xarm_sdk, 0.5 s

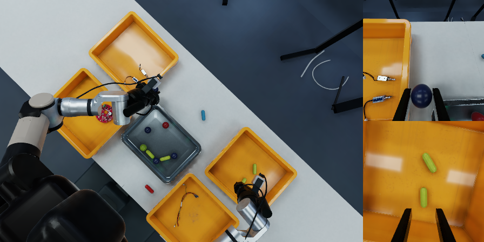R 435 -420 74, 26 5 -97, 20 -98 0, 38. L 465 205 101, 61 -2 -79, -4 -100 -1, 33. Camera 410 -26 1190, 4 4 -100, 70 -72 0
right.set_servo_cartesian([435.0, -420.2, 73.9, 180.0, -15.1, 11.5])
right.set_gripper_position(587)
left.set_servo_cartesian([465.5, 204.9, 100.9, -179.4, -37.9, -2.9])
left.set_gripper_position(505)

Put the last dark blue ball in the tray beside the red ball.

right.set_servo_cartesian([435.0, -420.2, 73.8, 179.9, -15.1, 11.6])
right.set_gripper_position(592)
left.set_servo_cartesian([378.4, -34.0, 67.2, -180.1, -40.1, -37.9])
left.set_gripper_position(344)
